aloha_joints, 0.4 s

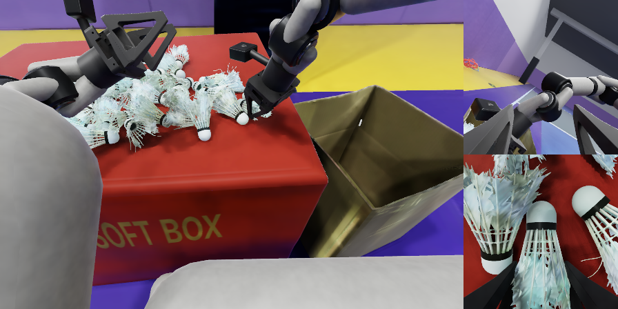R joints -105 28 -94 -89 107 46 -1, 490 -9 449, 26 27 -93, 73 -68 1, 42. L joints -48 96 -55 -126 120 -4 -70, 443 153 635, 26 -87 42, -85 0 53, 54. Torso joints 22. Base. Camera 61 59 750, 69 -2 -72, -2 -100 0
[-0.832, 1.671, -0.969, -2.195, 2.086, -0.073, -1.226, 0.60, -1.835, 0.490, -1.641, -1.554, 1.864, 0.797, -0.018, 0.47, 0.022, 0.000, 0.000, 0.000]

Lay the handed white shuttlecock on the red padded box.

[-0.832, 1.671, -0.969, -2.195, 2.086, -0.073, -1.226, 0.61, -1.834, 0.489, -1.645, -1.554, 1.859, 0.796, -0.018, 0.47, 0.022, 0.000, 0.000, 0.000]
